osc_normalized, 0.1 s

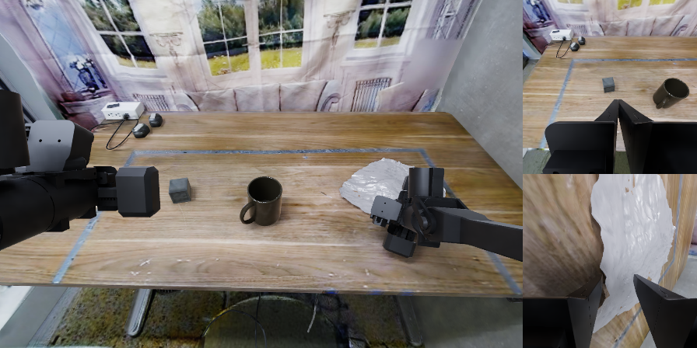R 476 -331 37, 60 -27 -75, 68 -31 66, 37. L 355 256 297, 78 2 -62, 1 -100 -1, 0. Camera 111 25 572, 69 2 -73, 1 -100 -1

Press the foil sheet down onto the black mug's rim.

[-0.002, 0.002, 0.001, -0.007, -0.001, -0.004, 0.35, 0.000, 0.000, 0.000, 0.000, 0.000, 0.000, 1.00]
